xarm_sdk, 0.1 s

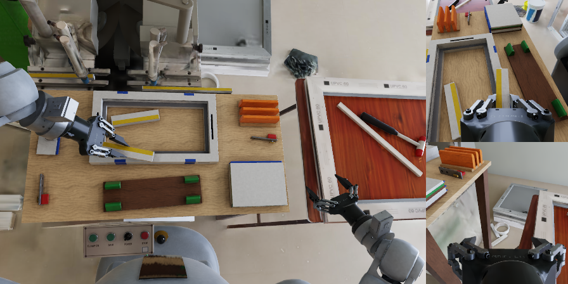R 298 -466 158, 75 29 -60, 36 -93 0, 102. L 338 99 275, -11 -63 -77, -99 16 2, 26. Camera 142 9 1068, 27 -15 -95, 0 -99 16
right.set_servo_cartesian([298.3, -466.3, 158.5, 179.9, -53.2, 21.5])
right.set_gripper_position(850)
left.set_servo_cartesian([337.8, 99.3, 275.1, 178.8, -39.9, -98.4])
left.set_gripper_position(215)

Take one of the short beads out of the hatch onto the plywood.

left.set_servo_cartesian([330.5, 131.5, 277.3, 179.6, -40.3, -102.5])
left.set_gripper_position(0)
